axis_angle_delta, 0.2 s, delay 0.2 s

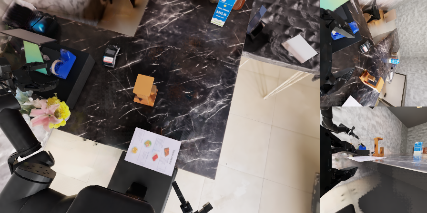R 87 -192 13, 63 76 -16, -11 -12 -99, 45. L 376 560 296, 73 -37 -57, -46 -89 -1, 103. Camera 251 -36 1038, 21 9 -97, 38 -92 0

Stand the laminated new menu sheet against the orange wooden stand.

right position: 0.5 0.7 -0.4; rotation: 0.94 0.15 -0.29 0.3; gripper: 4.5
